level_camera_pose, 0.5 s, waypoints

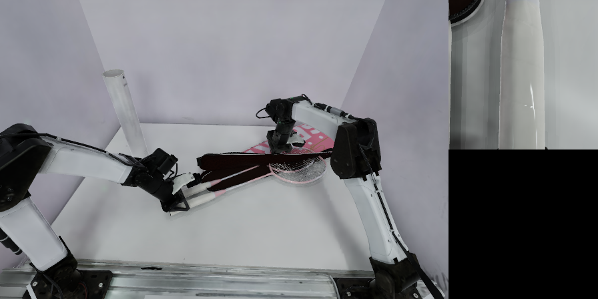R 209 585 644, -4 99 16, -19 -16 97, 2. L -127 621 423, 51 86 10, 43 -15 -89, 24. Camera 658, 1 66 75, 100 -1 0
R552646411496599516481484597002 L468655356551586510543485411024

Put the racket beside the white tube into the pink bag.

R552646411497599515482485597000 L468656361547587518556487418000
